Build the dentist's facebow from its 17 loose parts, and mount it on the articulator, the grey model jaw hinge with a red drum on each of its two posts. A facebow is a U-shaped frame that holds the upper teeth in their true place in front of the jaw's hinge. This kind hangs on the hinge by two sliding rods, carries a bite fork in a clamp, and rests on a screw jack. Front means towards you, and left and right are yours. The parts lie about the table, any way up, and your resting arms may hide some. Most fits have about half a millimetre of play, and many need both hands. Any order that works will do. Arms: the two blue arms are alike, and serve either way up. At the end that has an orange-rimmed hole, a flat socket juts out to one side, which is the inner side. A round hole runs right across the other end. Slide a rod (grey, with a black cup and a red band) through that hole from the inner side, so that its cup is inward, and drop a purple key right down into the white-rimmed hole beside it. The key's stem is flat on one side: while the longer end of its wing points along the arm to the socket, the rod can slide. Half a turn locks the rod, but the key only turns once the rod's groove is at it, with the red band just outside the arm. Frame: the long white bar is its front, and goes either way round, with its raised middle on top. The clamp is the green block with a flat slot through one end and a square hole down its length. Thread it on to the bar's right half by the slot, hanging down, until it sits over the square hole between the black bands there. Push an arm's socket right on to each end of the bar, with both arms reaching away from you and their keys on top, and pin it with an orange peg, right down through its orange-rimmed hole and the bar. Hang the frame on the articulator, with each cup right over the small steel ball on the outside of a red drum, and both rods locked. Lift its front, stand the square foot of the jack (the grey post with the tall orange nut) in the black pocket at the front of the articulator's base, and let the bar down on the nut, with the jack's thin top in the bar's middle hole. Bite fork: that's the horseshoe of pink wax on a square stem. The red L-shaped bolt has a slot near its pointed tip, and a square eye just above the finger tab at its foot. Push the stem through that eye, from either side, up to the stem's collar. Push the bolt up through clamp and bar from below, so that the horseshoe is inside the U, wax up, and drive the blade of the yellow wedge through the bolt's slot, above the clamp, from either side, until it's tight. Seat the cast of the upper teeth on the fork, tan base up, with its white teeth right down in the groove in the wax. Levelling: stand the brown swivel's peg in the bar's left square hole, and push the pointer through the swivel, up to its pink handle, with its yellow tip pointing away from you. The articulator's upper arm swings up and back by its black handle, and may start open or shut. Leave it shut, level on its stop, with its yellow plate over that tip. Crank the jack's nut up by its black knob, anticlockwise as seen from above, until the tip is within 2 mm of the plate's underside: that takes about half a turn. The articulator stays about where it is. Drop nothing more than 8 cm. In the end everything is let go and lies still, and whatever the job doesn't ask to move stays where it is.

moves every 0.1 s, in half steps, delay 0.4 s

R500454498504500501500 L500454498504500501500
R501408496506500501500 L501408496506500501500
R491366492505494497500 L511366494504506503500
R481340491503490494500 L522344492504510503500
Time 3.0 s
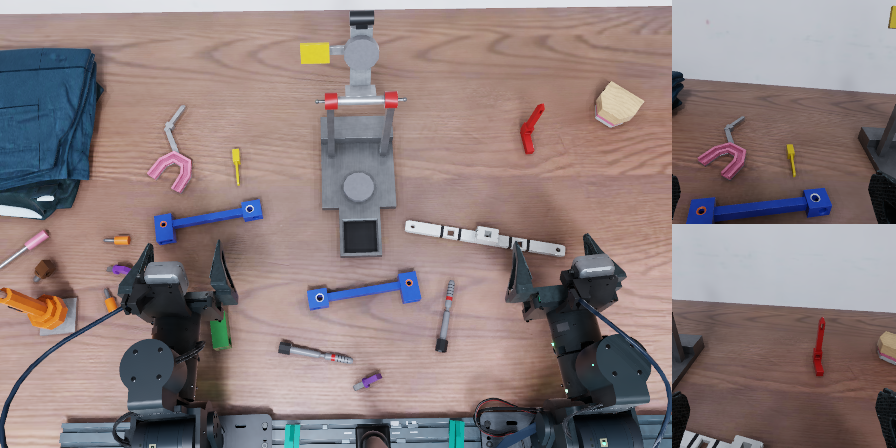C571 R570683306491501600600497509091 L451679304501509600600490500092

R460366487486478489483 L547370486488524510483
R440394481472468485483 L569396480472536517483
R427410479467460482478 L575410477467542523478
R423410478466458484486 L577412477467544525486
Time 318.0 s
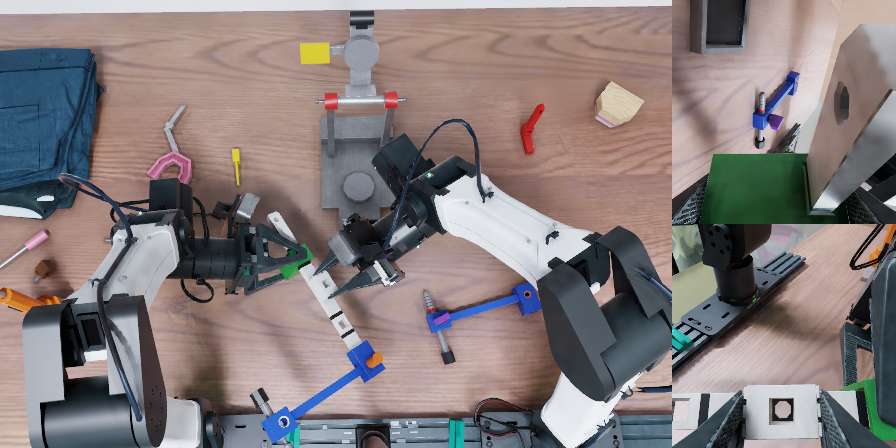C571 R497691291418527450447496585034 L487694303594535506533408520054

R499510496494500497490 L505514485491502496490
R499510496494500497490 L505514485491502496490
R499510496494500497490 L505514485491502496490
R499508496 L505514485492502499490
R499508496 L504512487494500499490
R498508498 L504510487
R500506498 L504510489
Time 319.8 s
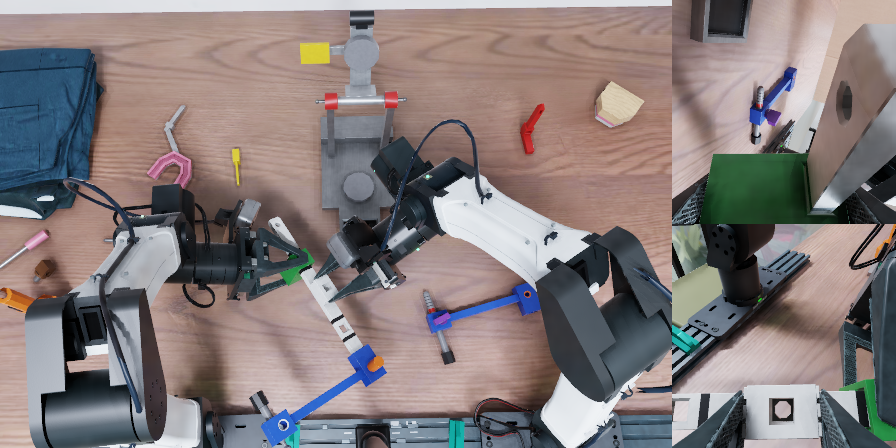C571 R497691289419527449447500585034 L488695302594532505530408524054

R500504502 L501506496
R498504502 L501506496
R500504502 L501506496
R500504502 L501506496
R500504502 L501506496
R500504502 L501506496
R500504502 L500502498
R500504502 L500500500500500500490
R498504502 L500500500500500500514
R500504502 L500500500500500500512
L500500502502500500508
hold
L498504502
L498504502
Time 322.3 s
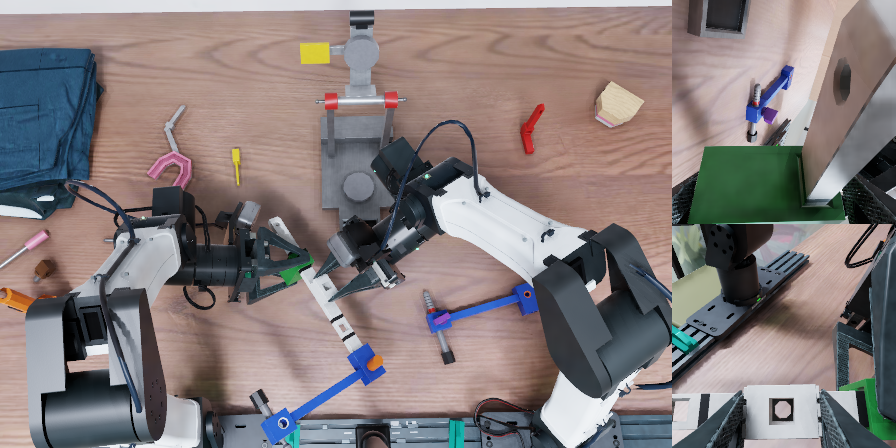C571 R497692290418527449447500585034 L488695301595531505529408526065

hold
L499498504
R503506494498500498490 L484488509508502501500
R506514489496500497490 L471478517512502502500
R506512491 L450474519516502503500
R503510492 L436476519516502501500
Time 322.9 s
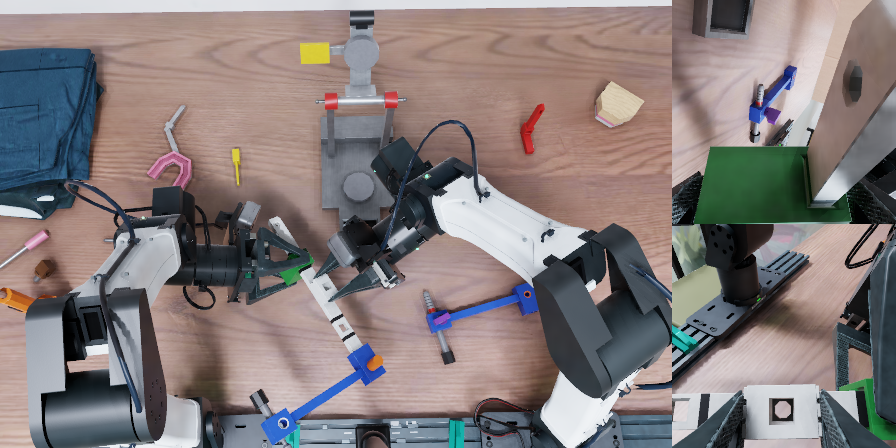C571 R497692290418526449447500585034 L488696301595532505530408526065

R505512495497502493490 L432478516518502499500
R505514495499502492490 L434482515522504502500
R503508496499502494490 L448492509520504504500
L456498506515506505500
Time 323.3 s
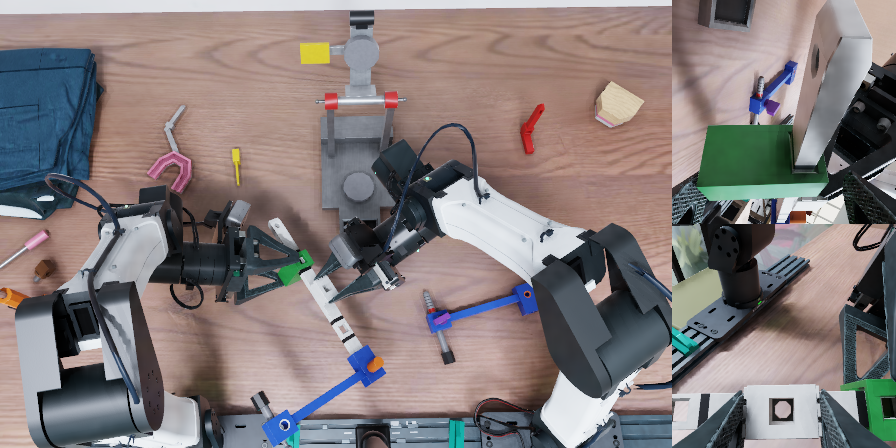C571 R497692289418524448447499585034 L481691301594533504531410530066

R516508537499508494490 L473504503510506502500
R531512575499518494490 L485508505508504501500
R555506591505526497490 L493508505
R570492584510530500490 L493506505
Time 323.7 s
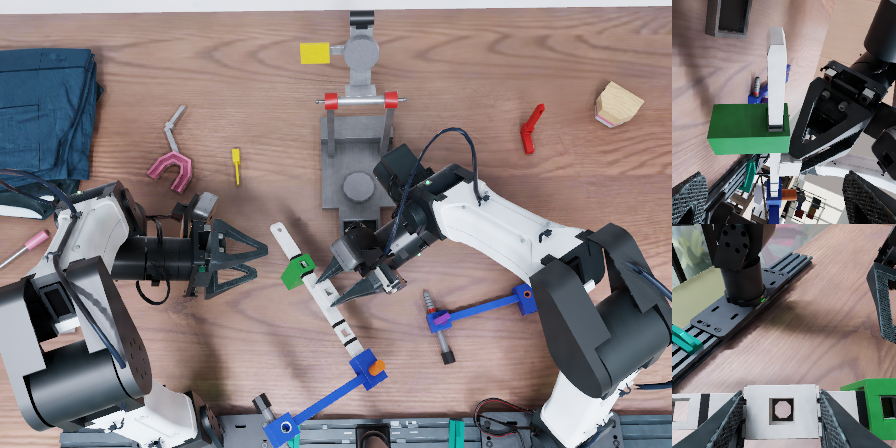C571 R498693288418525448447501585034 L473687302594532506530408524066

R581488569510530500490 L493506505
R586488562510532500490 L495506505
R592488553509532497490 L495504505
R593486549509534497490 L495504505
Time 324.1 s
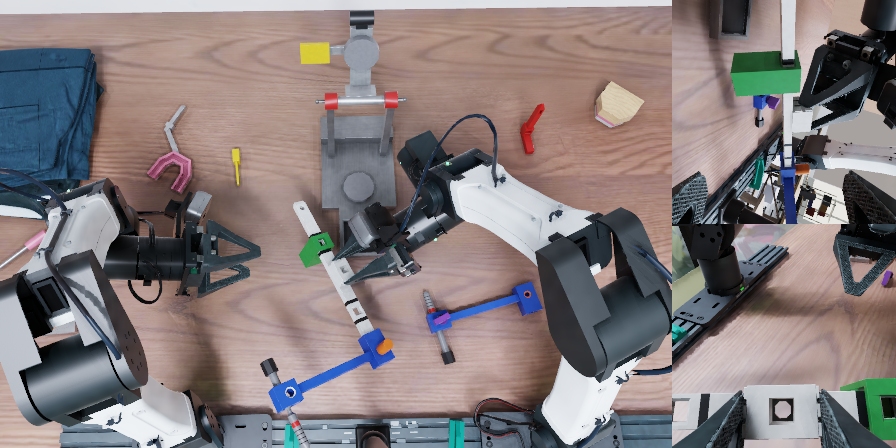C571 R506695300412525460460505591034 L472688301594533506531407519066

R595488546509534497490 L495504505
R596490542507534497490 L495504505
R598490542507534497490 L495504505
R599490538507534495490 L495504505
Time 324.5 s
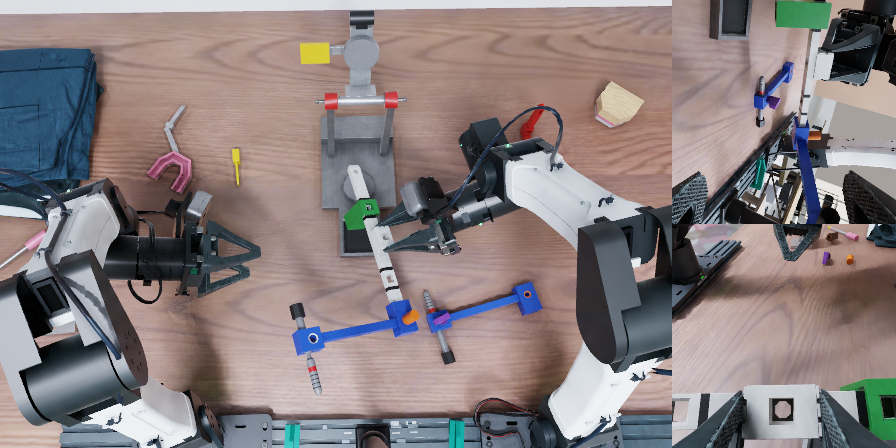C571 R521695311405525479480504598034 L472688301594533506531407519066

R600490534507534495490 L495504503
R600490532505534495490 L498502502
R605488537506534491490 L525490496504516511493
R610486544506536489490 L552480493513530521493
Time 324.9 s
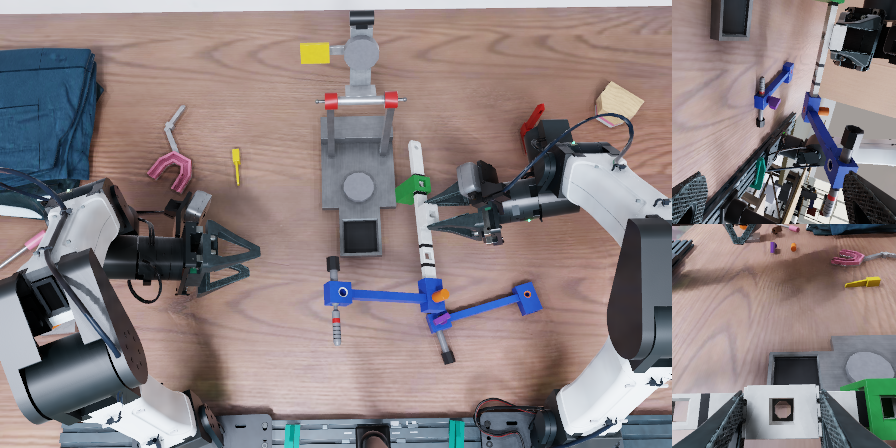C571 R538695319403524501502503600034 L471688302594533506531407519066

R611496540502536490490 L584480487521548532490
R613506541497536491490 L601482482525558539493
R613504537497536493490 L611494479528560546490
R614502535497536495490 L616504478530558548493
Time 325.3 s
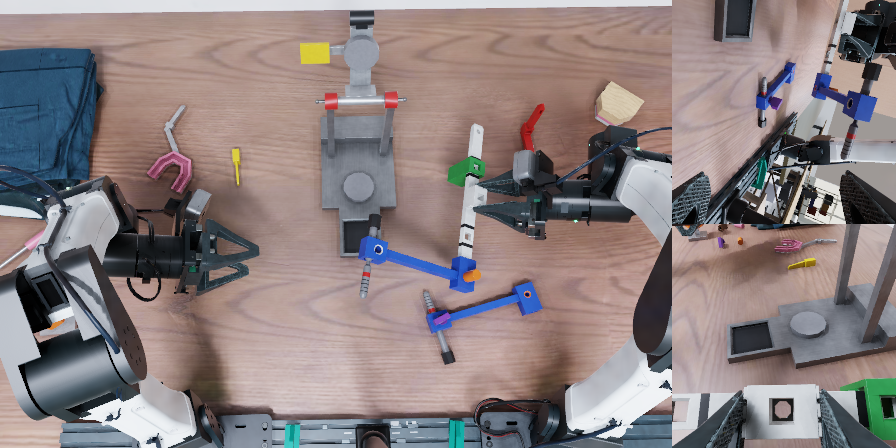C571 R556695325406525522524503597034 L474688302593536500535408516059

R615502529497536495490 L618518475532554548490
R617500527497538495490 L618528477534552549493
R618500521496538497490 L622530477544548547490
R619500515494538499490 L625532482553544542493
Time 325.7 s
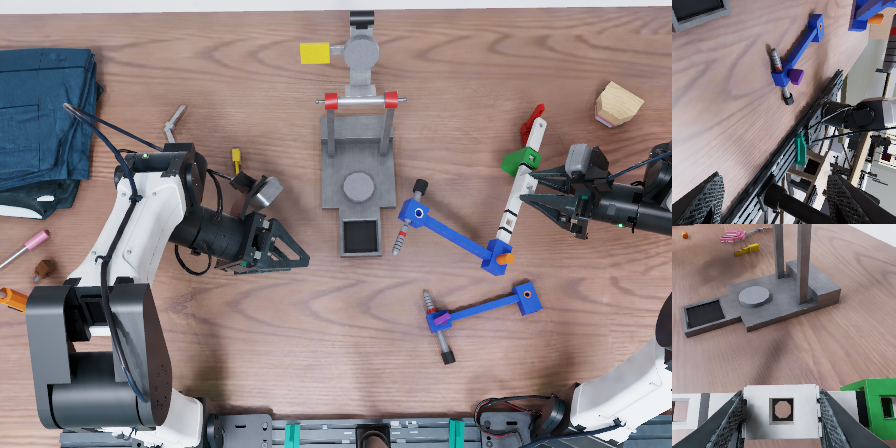C571 R574696329413526542544503590034 L493687299579557476553418481047

R617500507494536499490 L629542483561540535494
R614498498494534499490 L629548485564536530500
R592498488494526499490 L621562481567534522500
R572498483496518497490 L613574480570534517500
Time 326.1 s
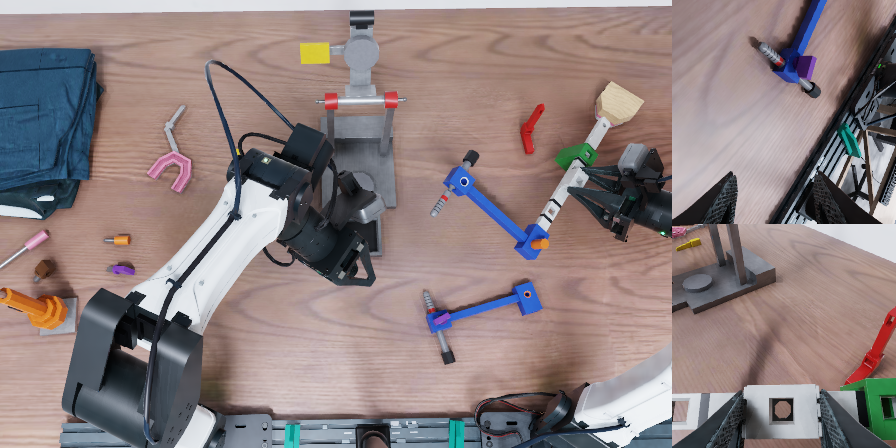C571 R593696331424527560562501578034 L517691294556578472554440441034

R540500491499508496490 L601574484564526507500
R522500502501502492490 L586576483557520502500
R511498508501498492490 L555572488542514502500
R509498508499498494490 L534564490532510504500
